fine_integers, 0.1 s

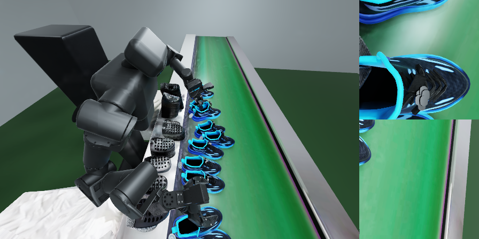R 370 -328 209, 77 23 -59, 26 -96 -4, 108. L 319 296 134, 30 15 -94, 46 -89 0, 13. Camera 242 -412 782, -9 65 -75, 99 13 0
37046,-32814,20880,-26549,-3292,-13378,10800,31907,29634,13387,-29332,-7135,-5052,1263

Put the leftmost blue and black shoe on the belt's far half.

37046,-32814,20880,-26549,-3292,-13378,10800,32827,30176,14525,-29232,-7103,-5406,0
